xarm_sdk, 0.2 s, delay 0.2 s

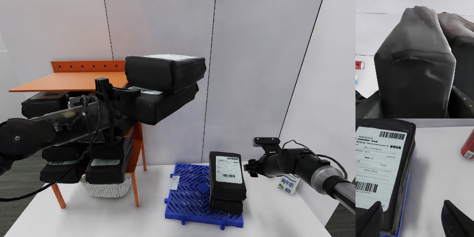R 391 -313 236, 68 -1 -74, -1 -100 1, 55. L 307 70 520, 73 -68 -5, 5 -2 100, 57. Camera -90 -22 683, 89 -2 -45, -3 -100 -1
right.set_servo_cartesian([390.9, -312.7, 235.7, 179.6, -42.5, -0.4])
right.set_gripper_position(471)
left.set_servo_cartesian([306.8, 70.5, 519.7, 93.1, 1.2, 47.2])
left.set_gripper_position(484)

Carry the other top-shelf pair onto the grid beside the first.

right.set_servo_cartesian([390.8, -312.7, 235.4, 179.6, -42.5, -0.5])
right.set_gripper_position(466)
left.set_servo_cartesian([315.8, 51.8, 465.6, 92.0, -0.2, 49.6])
left.set_gripper_position(142)
